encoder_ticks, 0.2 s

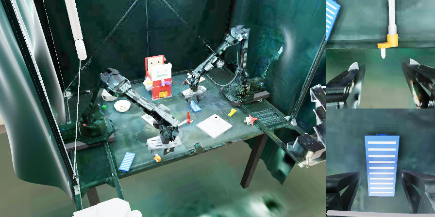R joints -3 8 36 0 44 84, 13 -147 32, 0 1 -100, 5 -100 -1, 54. L joints -51 30 -8 -2 86 -140, -332 217 82, 22 21 -95, -1 -98 -21, 54. Camera -1021 484 936, 73 -30 -62, -38 -93 0
2009,2144,2454,2050,2549,3004,54,1473,2387,1957,2026,3023,455,54

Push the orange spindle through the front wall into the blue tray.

2012,2165,2459,2047,2531,3011,55,1473,2387,1957,2026,3023,455,55
